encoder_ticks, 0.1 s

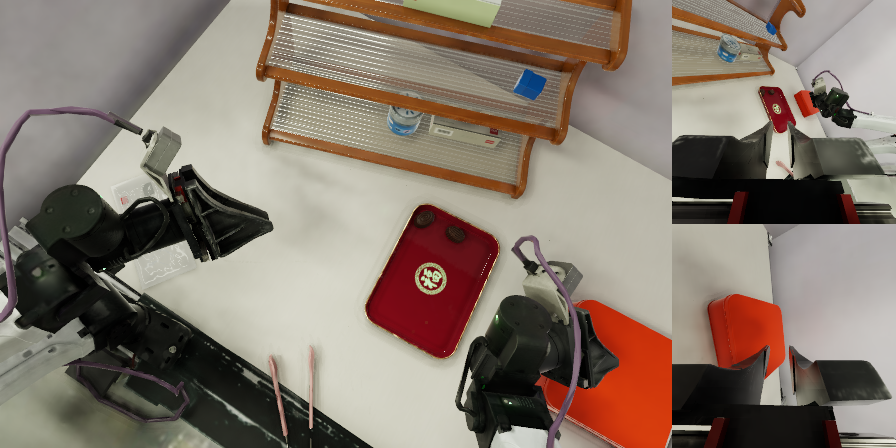R joints 27 89 36 19 64 -38, 341 -323 137, 71 -65 -25, -7 -43 90, 30. L joints -16 30 19 3 22 -41, 236 164 225, 82 -57 -11, -35 -63 69, 24. Camera 150 -1 762, 24 14 -96, 53 -85 1
2354,3062,2456,2270,2774,1611,30,1864,2393,2270,2087,2298,1587,24

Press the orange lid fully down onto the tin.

2180,2944,2474,2079,2463,1697,30,1864,2393,2270,2087,2298,1587,25
